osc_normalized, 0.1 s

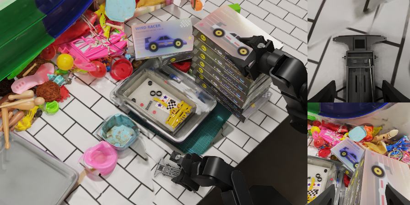R 442 -149 356, 96 2 -28, 12 -94 32, 59. L 362 135 26, 56 26 -79, 42 -91 0, 55. Camera 122 459 1151, 38 -34 -86, -67 -74 0

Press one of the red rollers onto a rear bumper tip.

[-0.037, 0.041, -0.017, -0.007, 0.003, -0.013, -0.20, -0.002, -0.005, 0.033, -0.001, 0.011, -0.022, -0.12]
